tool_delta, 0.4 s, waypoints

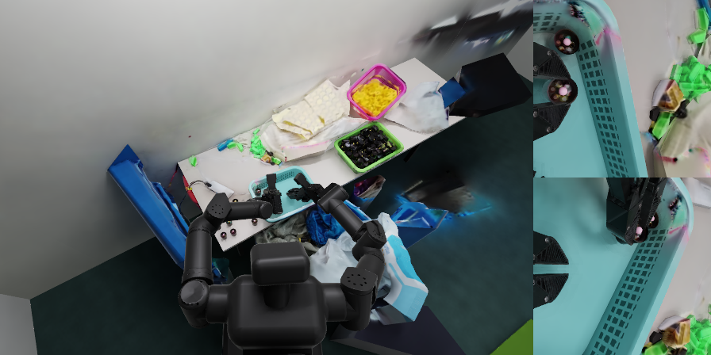R 127 1347 709, -55 74 38, 56 0 83, 11. L 16 1329 712, -8 74 66, 99 -1 14, 27. Camera 1388, 0 86 51, 100 0 0

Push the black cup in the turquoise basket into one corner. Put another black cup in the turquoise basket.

R500500500501501499499 L482500519500500500492
